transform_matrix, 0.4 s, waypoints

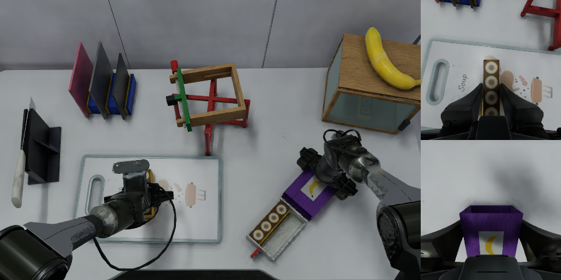R 337 -253 28, 6 -4 -100, -68 -73 -1, 90. L 294 184 44, 42 5 -90, 11 -99 -1, 34. Camera 5 4 999, 41 2 -91, 2 -100 -2
right matrix: 0.732 -0.678 0.059 0.337 -0.677 -0.735 -0.042 -0.253 0.072 -0.009 -0.997 0.028; gripper: 0.090
left matrix: 0.899 0.111 0.424 0.294 0.098 -0.994 0.052 0.184 0.427 -0.005 -0.904 0.044; gripper: 0.034

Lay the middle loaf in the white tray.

right matrix: 0.724 -0.687 0.052 0.334 -0.686 -0.726 -0.040 -0.253 0.066 -0.006 -0.998 0.027; gripper: 0.080
left matrix: 0.903 0.106 0.417 0.294 0.095 -0.994 0.047 0.182 0.420 -0.003 -0.907 0.071; gripper: 0.033
